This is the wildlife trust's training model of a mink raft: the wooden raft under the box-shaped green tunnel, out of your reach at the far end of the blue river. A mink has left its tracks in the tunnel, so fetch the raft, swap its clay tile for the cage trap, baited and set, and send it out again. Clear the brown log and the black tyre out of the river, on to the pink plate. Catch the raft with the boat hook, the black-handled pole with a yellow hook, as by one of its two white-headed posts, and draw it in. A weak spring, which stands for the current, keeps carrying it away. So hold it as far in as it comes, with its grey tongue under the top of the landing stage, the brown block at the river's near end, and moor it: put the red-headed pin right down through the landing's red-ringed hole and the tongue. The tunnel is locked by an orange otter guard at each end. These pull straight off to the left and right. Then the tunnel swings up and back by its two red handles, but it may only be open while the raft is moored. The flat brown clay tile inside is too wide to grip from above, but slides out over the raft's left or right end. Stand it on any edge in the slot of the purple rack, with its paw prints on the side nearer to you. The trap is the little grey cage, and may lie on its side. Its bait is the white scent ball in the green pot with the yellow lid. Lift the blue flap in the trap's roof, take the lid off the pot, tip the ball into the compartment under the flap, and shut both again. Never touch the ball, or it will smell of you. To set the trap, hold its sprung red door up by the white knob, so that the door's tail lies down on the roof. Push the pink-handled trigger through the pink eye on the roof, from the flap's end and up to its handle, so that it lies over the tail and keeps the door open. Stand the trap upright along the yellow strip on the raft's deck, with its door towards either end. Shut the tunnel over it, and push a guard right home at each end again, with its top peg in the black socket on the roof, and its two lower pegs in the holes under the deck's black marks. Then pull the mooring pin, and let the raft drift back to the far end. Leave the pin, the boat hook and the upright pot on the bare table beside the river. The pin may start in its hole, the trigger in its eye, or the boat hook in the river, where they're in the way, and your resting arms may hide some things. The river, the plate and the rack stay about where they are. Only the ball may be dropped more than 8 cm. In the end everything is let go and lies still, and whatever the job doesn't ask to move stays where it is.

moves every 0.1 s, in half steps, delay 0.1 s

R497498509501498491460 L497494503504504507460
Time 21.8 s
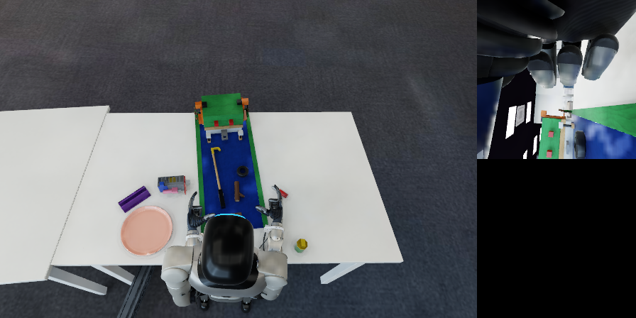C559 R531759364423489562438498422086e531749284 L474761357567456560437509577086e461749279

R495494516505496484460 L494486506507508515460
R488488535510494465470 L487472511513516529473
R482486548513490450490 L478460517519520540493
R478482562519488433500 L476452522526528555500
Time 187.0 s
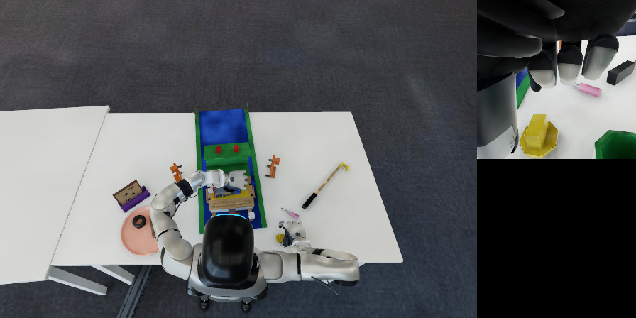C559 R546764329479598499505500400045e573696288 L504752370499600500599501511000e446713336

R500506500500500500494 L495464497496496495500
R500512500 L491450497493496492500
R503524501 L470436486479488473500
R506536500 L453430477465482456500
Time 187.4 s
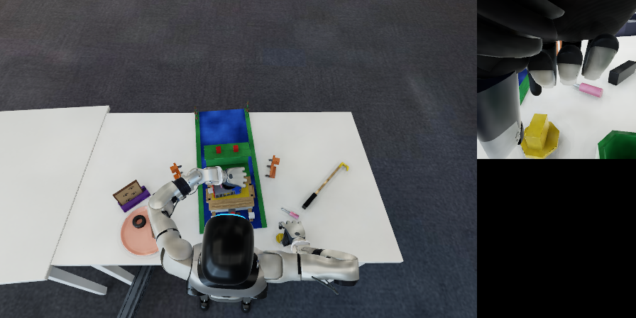C559 R545766329479598500505501400042e573698289 L501745370505600496599496515000e442712335

R506538498 L445432473457474444500
R505536496 L452436475458474440500
R505524496 L455450485459468442500
R505514496 L458462492459464444500
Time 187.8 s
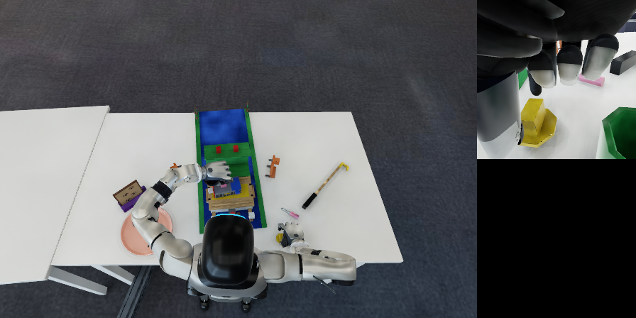C559 R546771329479598500505501400042e574703289 L490736366538589475589472537000e432712327

R505506494 L458476501462460447500
R501504496 L459484509463456449500
R501504496 L460488513463452451500
R501504496 L458490513462452451500
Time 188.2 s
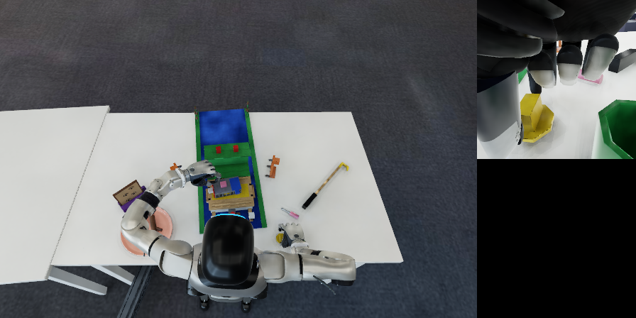C559 R546772329480598500504501400042e574703289 L483734367570566471564461566000e426714319

R501502497 L456490514462452451500
L456492514462452451500
L458502513460450454500
L459514511461450456500
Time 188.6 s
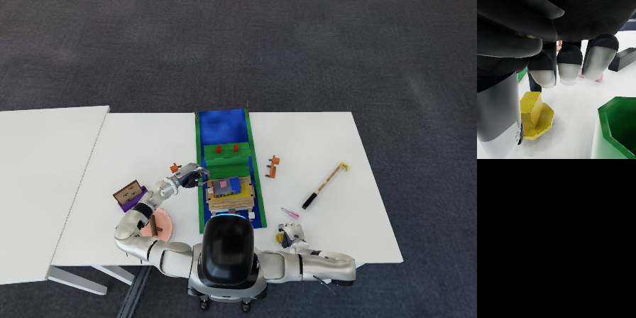C559 R546772329480598499504500400042e574703289 L476734369591537483530467589000e423716312

L469546508460448460500e494530462
L474572504459446465500e501542464
L484602501459444469500
L489620499458444473500
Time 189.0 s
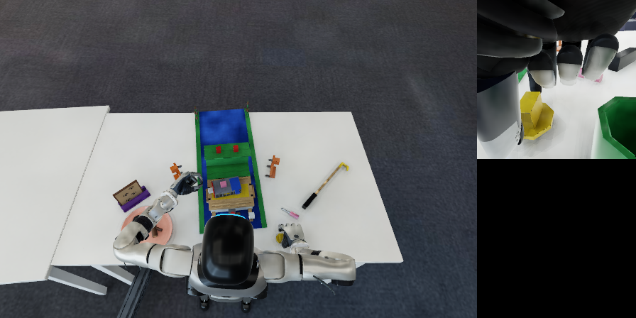C559 R546772329480598499505500400042e574703289 L471745369599512509493487599000e423722306

L492588496470464486500
L488546495485482498500
L490518495494496502500
L494514494
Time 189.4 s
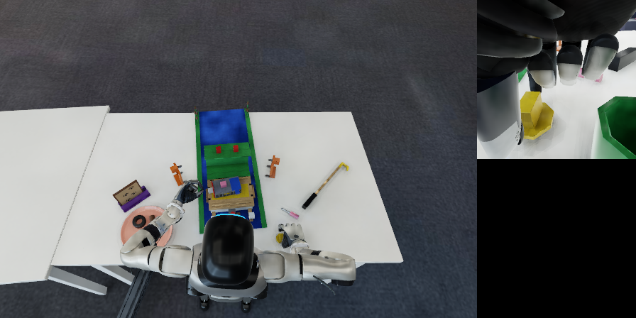C559 R546772329480598499505500400042e574703289 L471755370597507523477499597000e425728304

L495512491
L497510490
L498506494
hold
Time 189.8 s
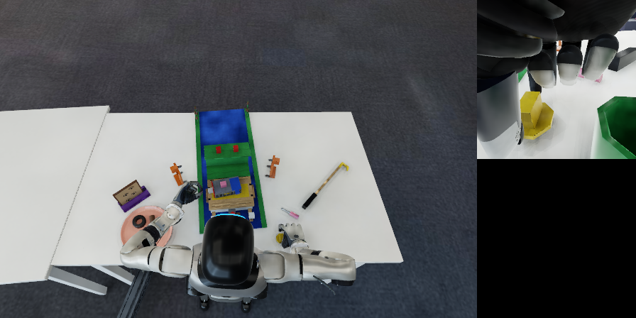C559 R546772329480598499504500400042e574703289 L471756369597508523477501597000e425728304

hold
hold
hold
R500500500500498500460 L499502498499500503531
R500500500500498500460 L500500500499500503531
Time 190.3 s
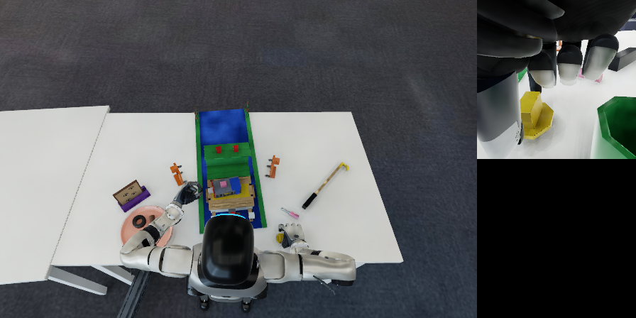C559 R546772329480598499505500400025e574703289 L471757369597508523477501597010e425728304

R500500500500498500478 L500500500500500500518
R500500500500498500478
R500500500500500500478
hold
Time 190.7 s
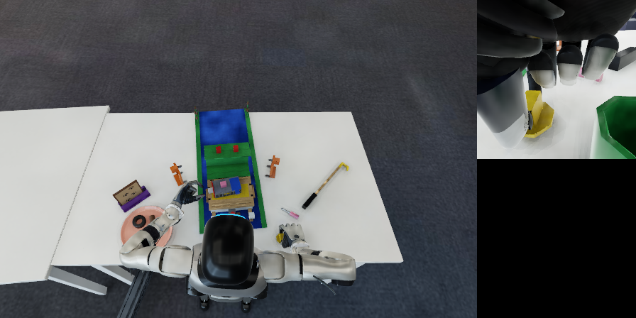C559 R546772329479598499505500400025e574703289 L470757369597509523477501597027e425728304

hold
L506502500
L509504501
L518510505501502502500
L525516507499504504500
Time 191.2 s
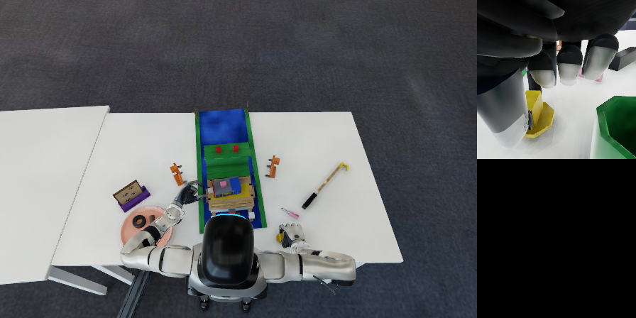C559 R546772329479598499505500400025e574703289 L472757369597507523477502597027e426729304

L527518506499504504500
L525518505
L514512504
L507508502
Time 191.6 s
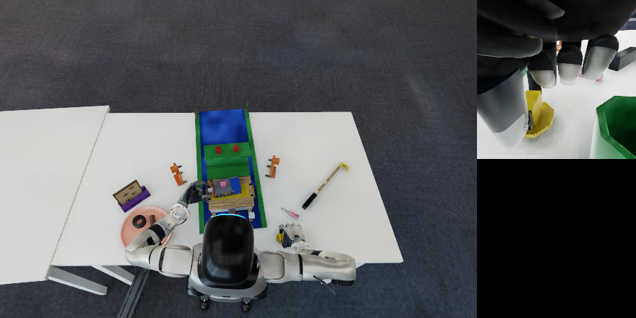C559 R546772329479598499505500400025e574703289 L476759370597507521479502598027e428731306

L502504499
hold
hold
hold
hold
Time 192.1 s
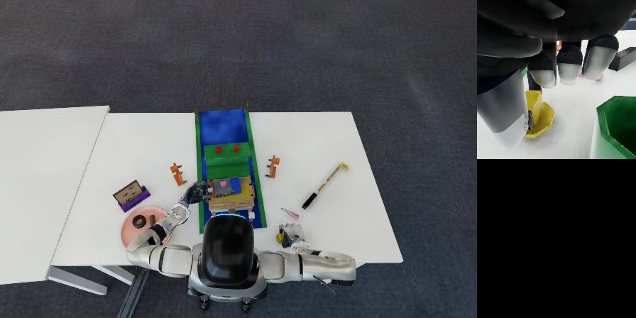C559 R546772329479598499505500400025e574703289 L476760370597508521478502598027e428731306

hold
R499490503502498499490 L501500502500500500471
R499480504504496499490 L501500502500500500471
R501460508506494500490 L500500500500500500489
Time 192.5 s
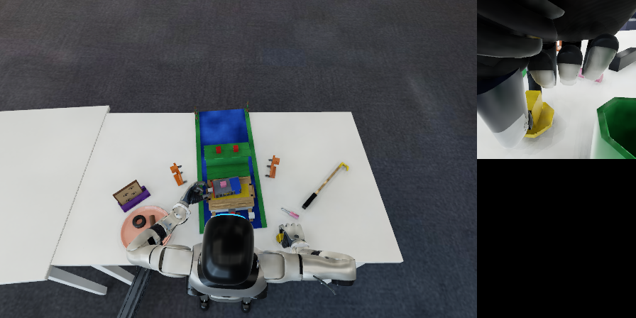C559 R546771329480598499506500400025e574701289 L477760370597509521479502598014e428731306

R499446511506490500490 L500500500500500500489
R498420521515476502490 L500500500500500500489
R497402530524462503490
R505414522522448504490
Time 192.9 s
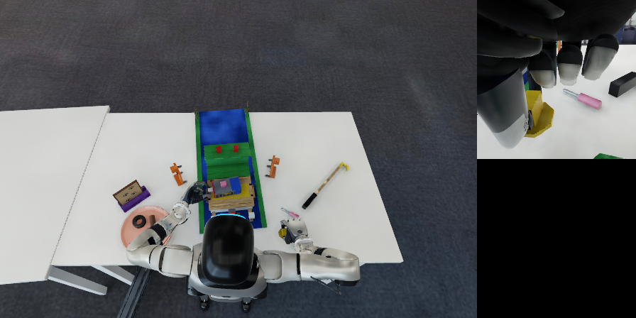C559 R548758332481598505517508402025e572692288 L477760370597509521479502598014e428731307

R509436510517442501490
R523464493508440498490
R531478484505438494490
R544496473497442490490
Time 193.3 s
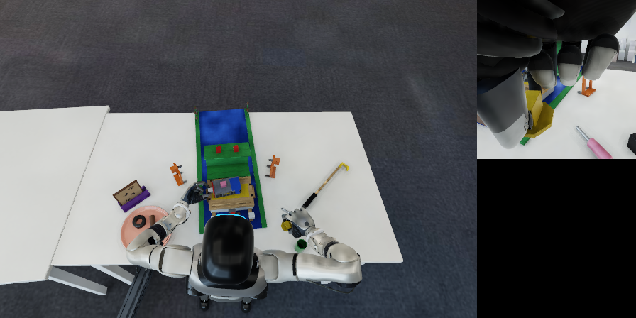C559 R549749332477597506550517415025e570686287 L477760370597509521479502598015e428731307

R550506467493446490490
R560518458484456488490
R567526452477462486490
R560536458479476486490
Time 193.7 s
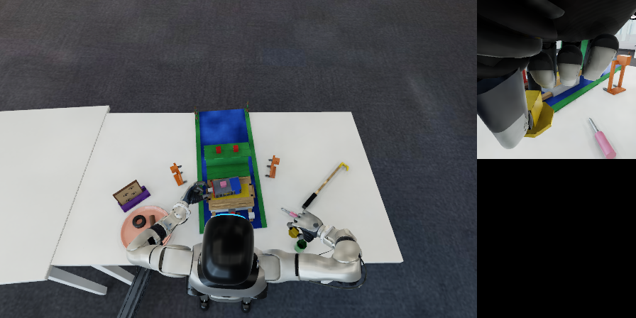C559 R557752325481598492574509434025e572691288 L477760370597509521479502598015e428731307

R550540467484486488490
R533526483491496492490
R521510493496500493490
R514500498
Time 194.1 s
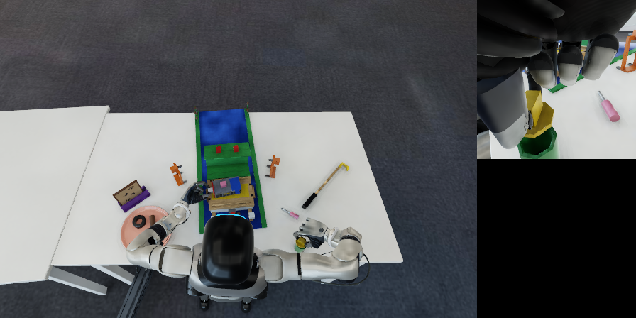C559 R561758321485598484579501439025e573695290 L477760370597509521479502598015e428731307

R511498501
R509498501
R509498501
R507498502
R507498502
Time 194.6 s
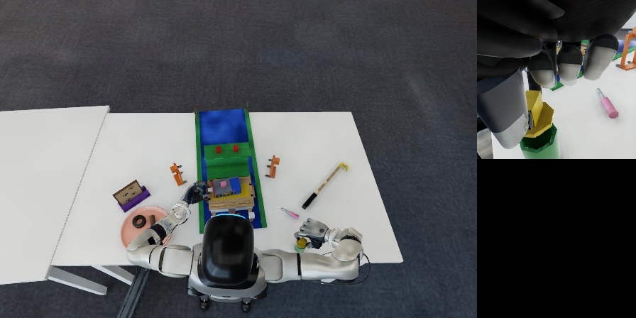C559 R562758321487598483579500438025e573695290 L477760370597509521479502598015e428731307

R505498503
hold
hold
hold
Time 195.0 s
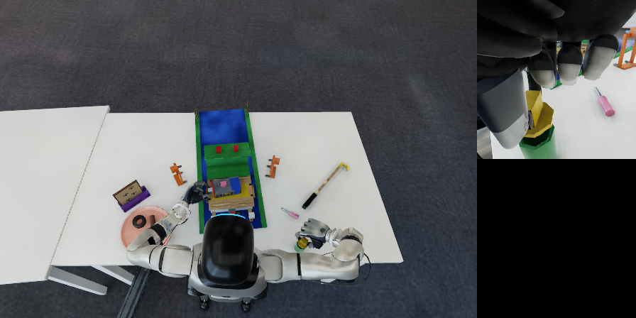C559 R563758321487598483578500438025e573695290 L477760370597509521479502598015e428731307

R498502501 L498498501498500507490
R498502501503500501490 L497498499498500513490
R500504500503500503490 L495496497494500527490
R499508496504500505490 L493494498492500536490
R499508496 L492492496489498545490
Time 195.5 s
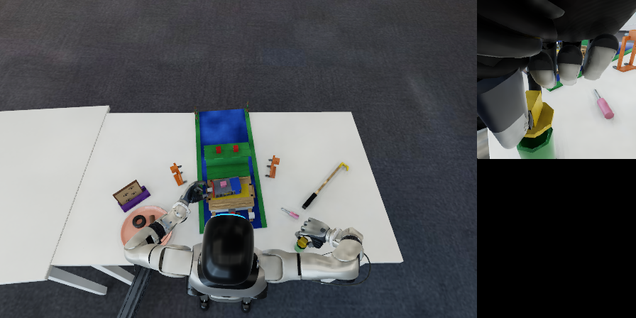C559 R563758321486598486578502438025e573695290 L476759370595523520479501598015e426727308

R499506496 L492492496488498548490
R497506499 L492492496487498550490
R497510497 L491492497487498550490
R499512496 L492494494487498552490
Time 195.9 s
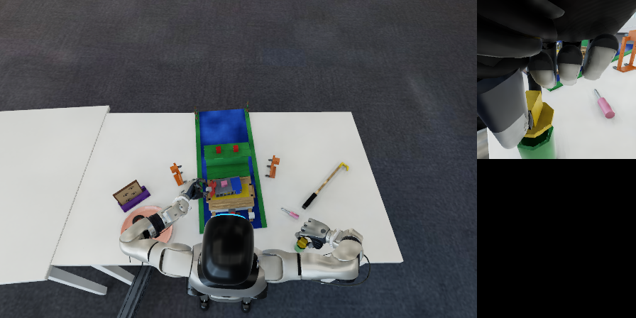C559 R563758321485598486578503438025e573696290 L475756370584552517480500598015e426721314

R499512496 L494494495487498552490
R499516498 L498496494487500552490
R499520496 L501496496487502552490
R501514496 L501498496487502552490
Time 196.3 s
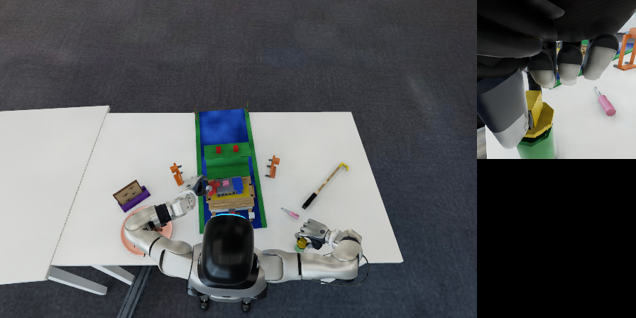C559 R562761321485598486578503438025e573697291 L476754370564576512482500598015e430717323

R501508496 L501498496487500552490
R499504496 L499498496489500545490
R499504496 L494498500490498541490
R497504497 L496498501492498540490
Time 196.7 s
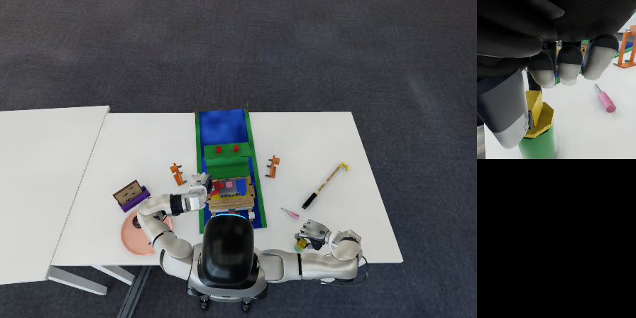C559 R563761321485598486578503438025e573698291 L478752370541591507485499599015e440710333

R497504497 L500498500490498543490
L503502495487498546490
L503502495486498548490
L504498499489498552490
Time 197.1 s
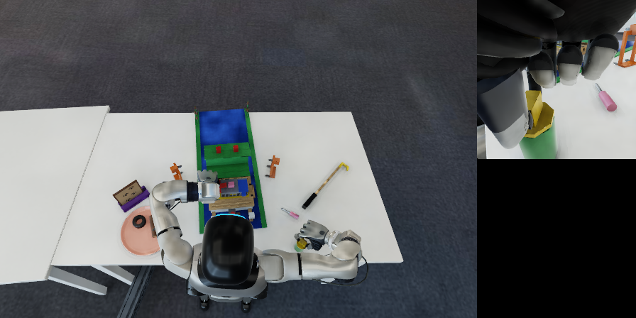C559 R563762321485598486578503438025e574698291 L482750370515599502490500599015e453699340

L501496504493498552490
L495498504496496535490
L485498507499492517490
L485498507501492504490
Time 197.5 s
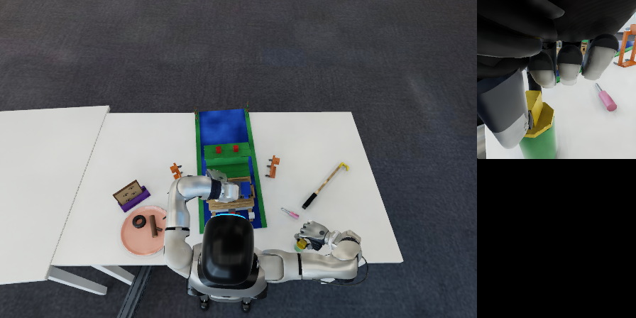C559 R563762321485598486578503438025e574698291 L484749370494600498491501600015e466693341

L487498506501496504490
L489498506
L489498506
L491498505
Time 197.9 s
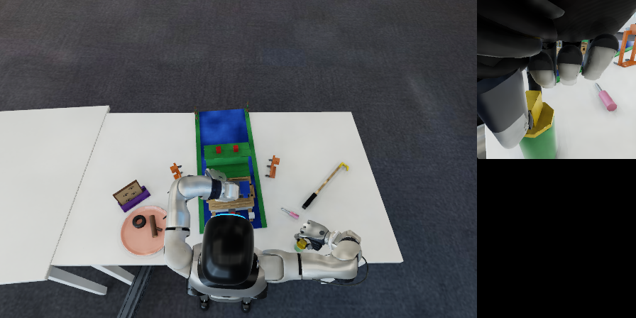C559 R563762321485598486578503438025e574698291 L483749370493600498490501600015e466692341

L493498504
L493498504
L495498504
L495498504
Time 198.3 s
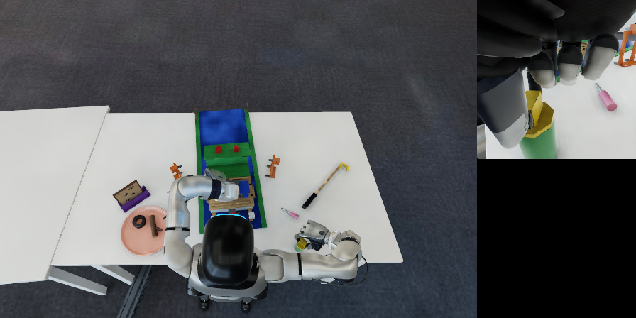C559 R563762321485598486578503438025e574698291 L483749370493600498490501599015e466692341

L497498503
L499498503
hold
hold
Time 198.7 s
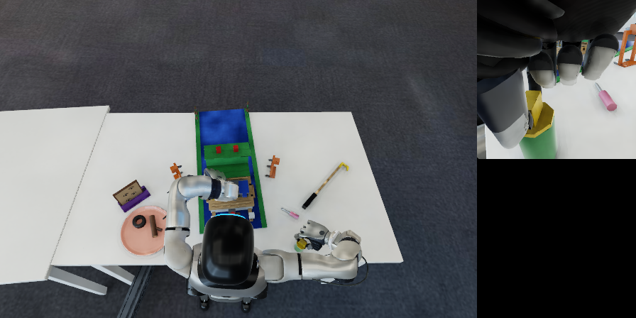C559 R563762321485598486578503438025e574698291 L482749370492600498489501599015e466692341

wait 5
R500498500500500500517
R500498500500500500517
R502500499500500500514
hold
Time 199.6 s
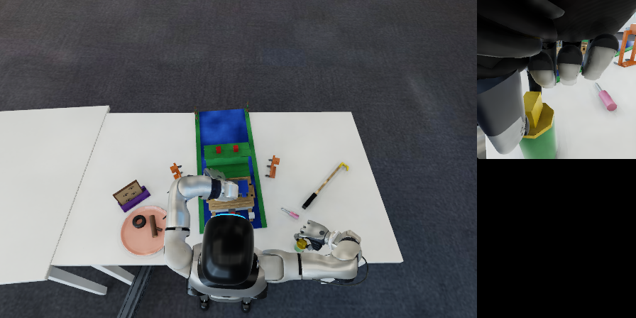C559 R563762321485598486578503438033e574698291 L482749370492600498489501599015e466692341

hold
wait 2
R501490502
R499482504500504500500
R499464511501510502500
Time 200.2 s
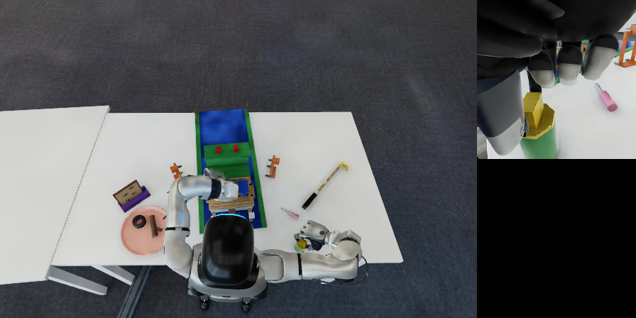C559 R563761320486598485578501438034e573697290 L482749371492600498489501599015e466692341

R497450516503514501500
R491446538503538503500
R488450556502560506500
R486464567503576510500
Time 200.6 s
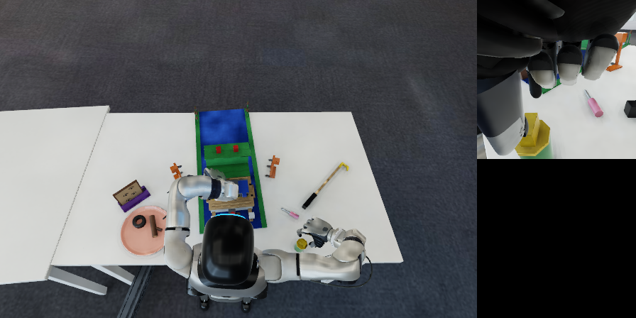C559 R563752325484598487565501424034e572691288 L482749371492600498489501599015e466692341

R486478563501578510500
R491490559501580508500
R493496557500580506500
R496502554499580504500
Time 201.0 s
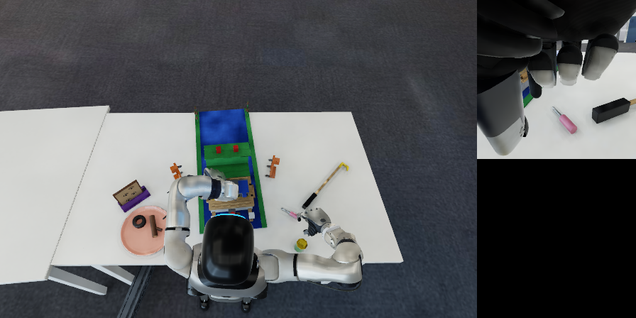C559 R562750335477597497524503403034e570686287 L482749371492600498489501599015e466692341

R497504551499576504500
R498520547499570504500
R497534545499564504500
R499550542499558503500
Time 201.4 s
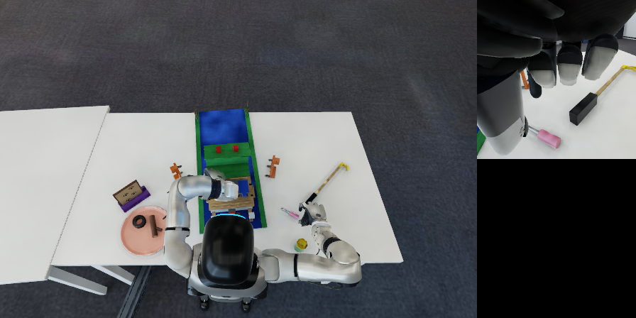C559 R561753344474596507481502402034e571690289 L482749371492600498489501599015e466692341

R504558541497554499500
R505566536497550499500
R510570537499548498500
R516544524501532496500
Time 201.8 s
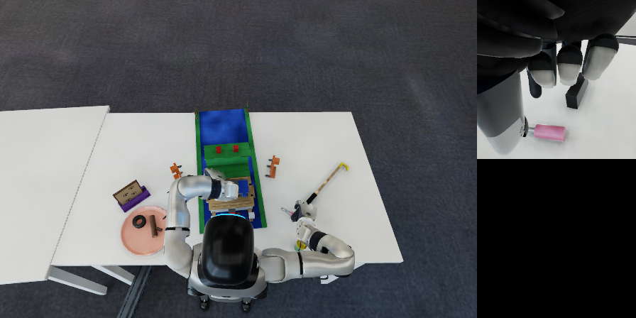C559 R559766351475596512453499412034e573704295 L482749371492600498489501599015e466692341

R515514514501516496500
R509494508503504495500
R501492508
R496492508
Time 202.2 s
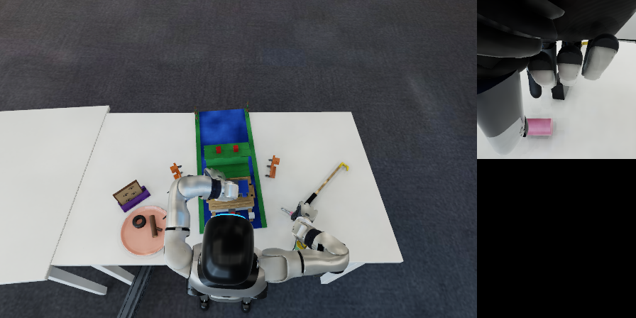C559 R562769351479597513446500416034e573709298 L482749371492600498489501599015e466692341

R494492508
R494494506
R497496505
hold
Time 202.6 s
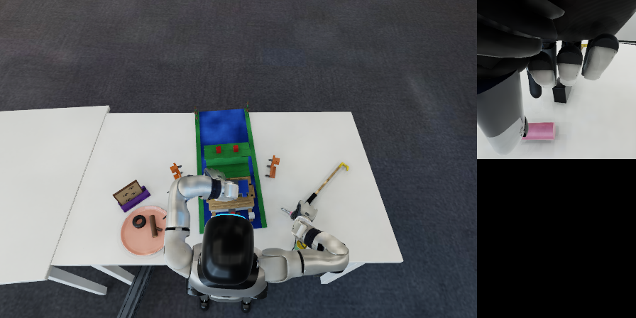C559 R561768352479597514447501416034e573709298 L482749371492600498489501599015e466692341

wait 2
R498506501501500502495
R498512501500500500495
R499526498497498499500
R503536497
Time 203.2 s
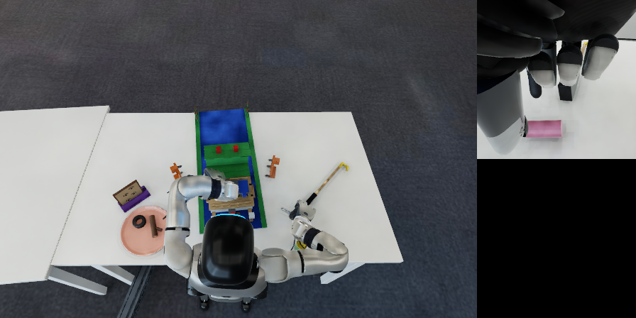C559 R560770353477596514447500415034e572711299 L482749371492600498489501599015e466692341

R505538496
R507536496
R507522496
R506510498
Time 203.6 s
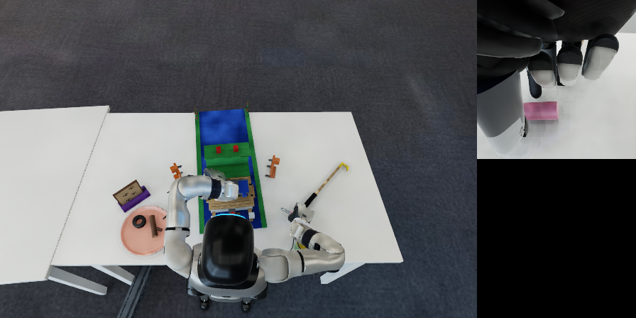C559 R560775353477596513447499415034e571714300 L482749371492600498489501599015e466692341

R506504498
R503504497
R503502497
R503502497
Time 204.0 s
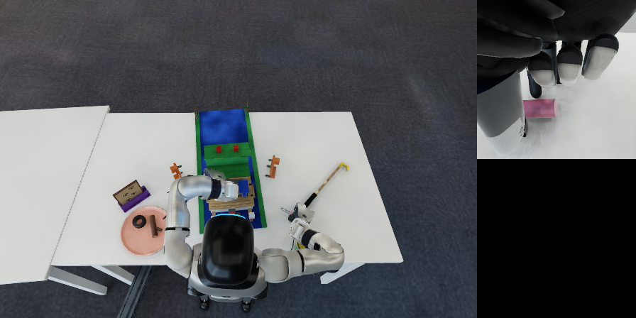C559 R560775353478597513447500415034e571714300 L482749371492600498489501599015e466692341

R503502497
R503502497
hold
hold
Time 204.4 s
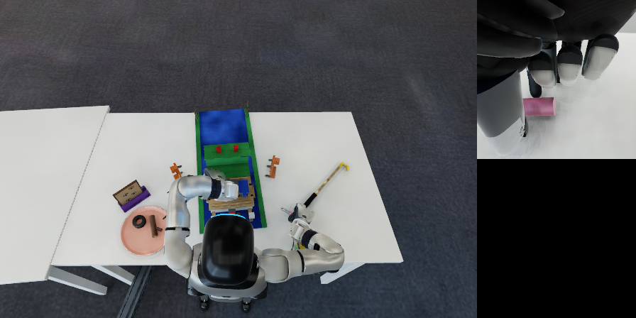C559 R560776352478597513447500415034e571714300 L482749371492600498489501599015e466692341

R502500499500500500468
R500500500500500500468
R500500500500500500490
R500500500500500500490
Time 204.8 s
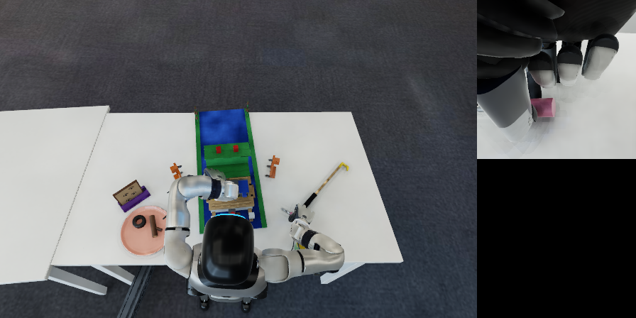C559 R561776352478597513447500415014e571714300 L482749371492600498489501599015e466692341

R500500500500500500490
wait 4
R499490503
R497480503
R488454508501496502490
R482436510499496504490
R466408519501490508490
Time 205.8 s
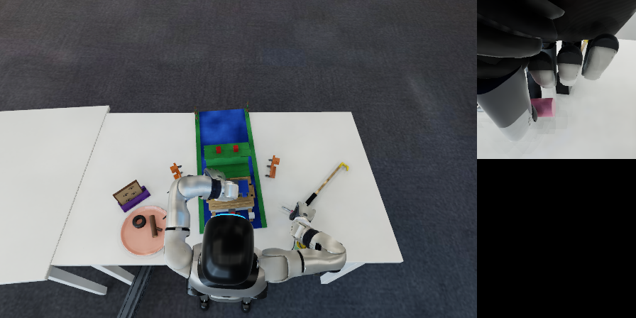C559 R561769354480597514449502414014e572710300 L482749371492600498489501599015e466692341

R450392528499484511490
R430390539499474511490
R418402540499470511490
R402432548498460507490
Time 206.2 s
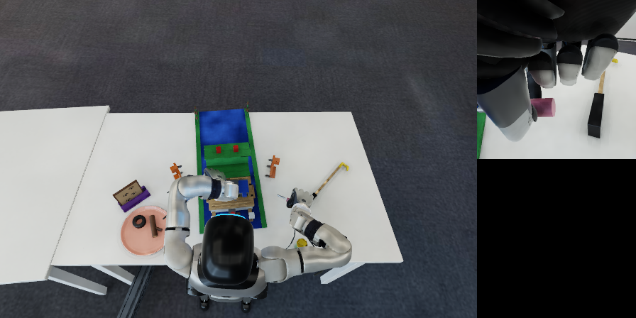C559 R551750360473596511461499408014e572703303 L482749371492600498489501599015e466692341

R390454556499454503490
R384486558499448498490
R392506557500450494490
R402528550503452491490
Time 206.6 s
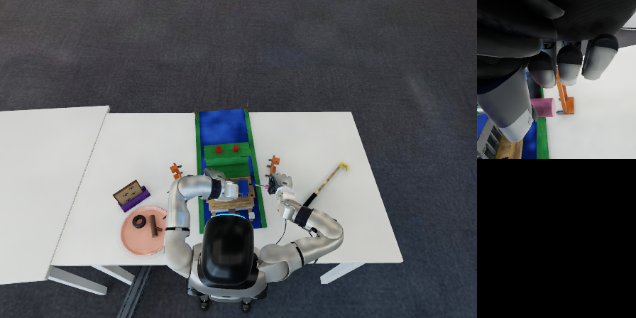C559 R528745370469595501492498400014e567704315 L482749371492600498489501599015e466692341

R413540542504454486490
R452528526505472488490
R481508514504488492490
R498494507
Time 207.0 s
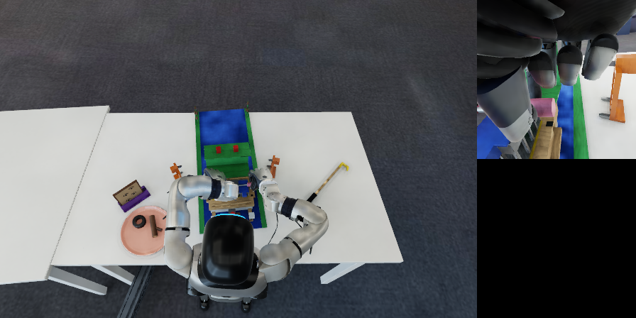C559 R518751374475597496511498401014e561707323 L482749371492600498489501599015e466692341

R494492506
R494492506
R494492506
R495492504
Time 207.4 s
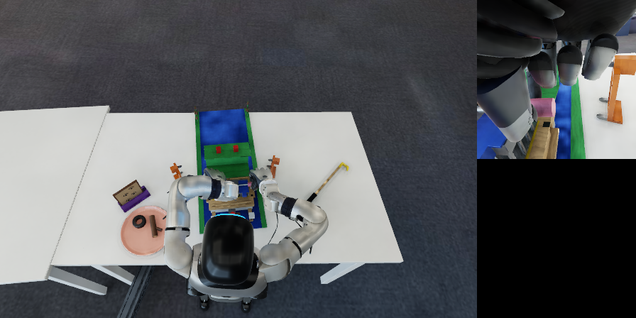C559 R518751375475597496511499401014e561707323 L482749371492600498489501599015e466692341

R497494503
R497494503
R499496503
hold
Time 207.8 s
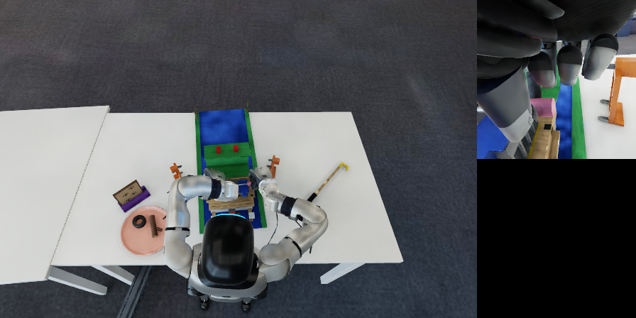C559 R517751375475597496512499401014e560707323 L482749371492600498489501599015e466692341

hold
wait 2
R495502497506504505490
R491506492509508508490
R494506494506506506490
